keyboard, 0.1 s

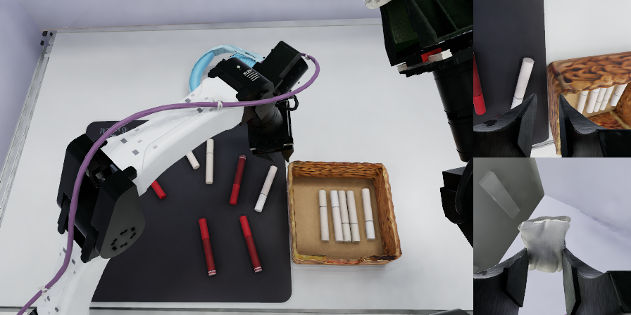R 154 255 314, -34 -53 78, -11 84 52, 37. L 57 654 332, 28 94 18, 96 -28 -2, 24. Camera 737, -4 89 45, 100 4 0

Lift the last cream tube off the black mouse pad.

R> x37 L> a26 f8 w3 k1 q1 j3
